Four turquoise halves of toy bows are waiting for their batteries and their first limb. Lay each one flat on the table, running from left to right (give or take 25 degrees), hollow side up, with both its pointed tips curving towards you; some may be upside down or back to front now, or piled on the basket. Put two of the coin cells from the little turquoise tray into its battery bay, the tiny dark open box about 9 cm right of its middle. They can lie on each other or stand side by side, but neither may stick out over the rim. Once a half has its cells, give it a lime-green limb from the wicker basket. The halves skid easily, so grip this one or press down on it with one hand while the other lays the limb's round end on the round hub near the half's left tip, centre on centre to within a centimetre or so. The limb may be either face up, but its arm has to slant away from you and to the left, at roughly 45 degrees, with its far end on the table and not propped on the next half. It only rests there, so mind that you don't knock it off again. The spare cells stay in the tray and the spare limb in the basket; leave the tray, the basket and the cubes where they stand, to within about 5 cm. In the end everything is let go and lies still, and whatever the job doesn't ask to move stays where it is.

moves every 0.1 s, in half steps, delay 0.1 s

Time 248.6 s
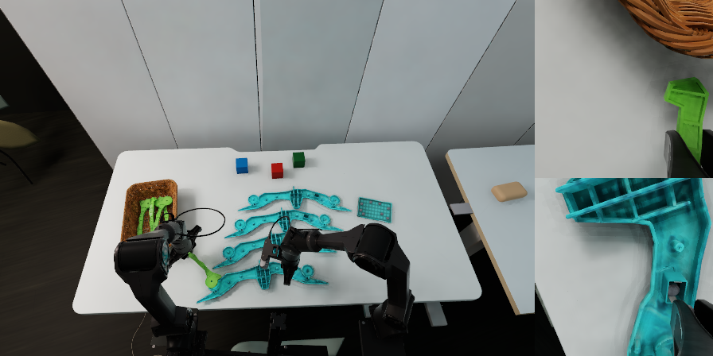C556 R515765335499600500519501598009 L426763347496600504554499584015

R492516496 L497520486494496502490
R494510498 L497514486494496502490
R496504500 L497508486494496500490
R496502500 L497506486
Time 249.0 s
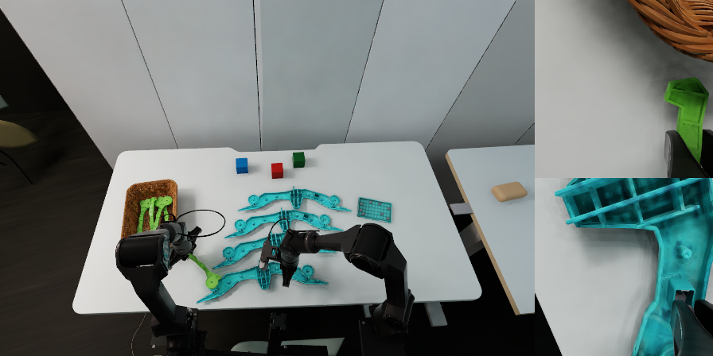C556 R515767334499600499519501598009 L425765347495600504553499585015

L497506488
R498502500 L499506488
L499506488
L498504490
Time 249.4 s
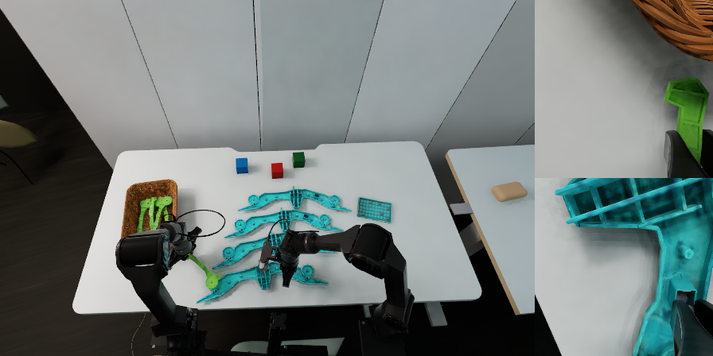C556 R515767334500600500518500598009 L425766347495600503553500585015

L500502492
L500502494
L500502496
hold
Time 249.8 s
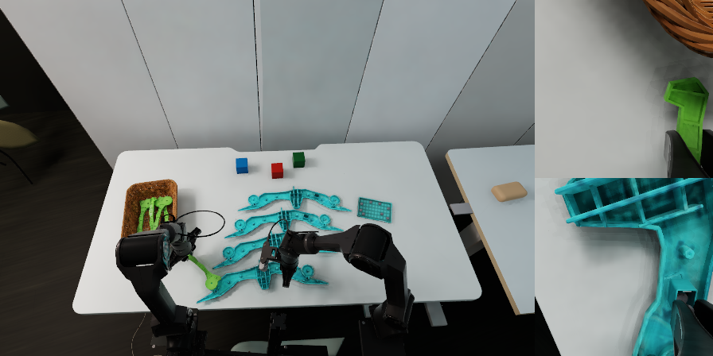C556 R515767334500600500518500598009 L425766346495600502553501585015

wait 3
R494498500
R492498500
R492502500
R496506500
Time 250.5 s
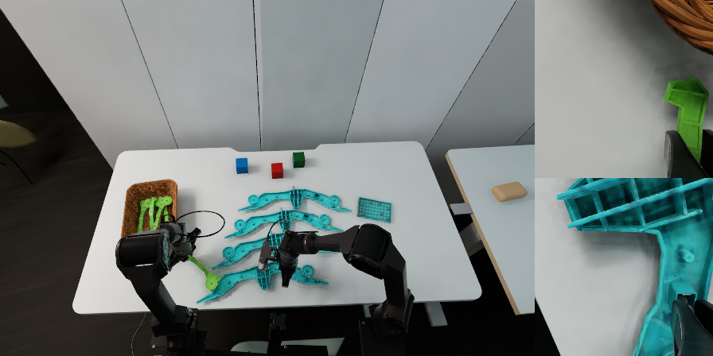C556 R514767334500600500518500598009 L425766346495600502553501585015

R498508500
R498508502
R496504502
R496502504
